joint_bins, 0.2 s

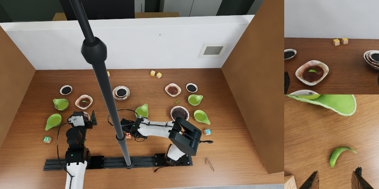R joints 62 85 43 -45 25 79, 174 -74 70, 40 -14 -90, -32 -95 1, 28. L joints 2 0 1 -5 1 -1, 242 255 191, 100 3 -8, 3 -100 2, 101. Camera -175 -49 995, 55 -4 -83, -4 -100 2

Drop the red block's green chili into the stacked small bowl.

128 130 124 135 128 127 71 128 128 128 128 128 128 255
